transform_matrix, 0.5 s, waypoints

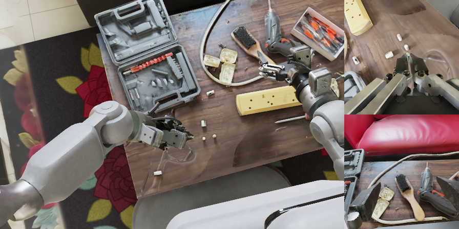R 419 -216 194, 80 11 -59, 14 -99 0, 88. L 245 40 68, -17 -64 -75, -83 50 -24, 7. Camera 150 118 1274, 14 -3 -99, -22 -98 0
right matrix: 0.583 0.142 0.800 0.419 0.085 -0.990 0.114 -0.216 0.808 0.002 -0.589 0.194; gripper: 0.088
left matrix: -0.527 -0.832 -0.172 0.245 -0.585 0.502 -0.637 0.040 0.617 -0.235 -0.751 0.068; gripper: 0.007

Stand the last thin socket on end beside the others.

left matrix: -0.244 -0.953 -0.179 0.238 -0.516 0.284 -0.808 0.039 0.821 -0.104 -0.561 0.050; gripper: 0.000
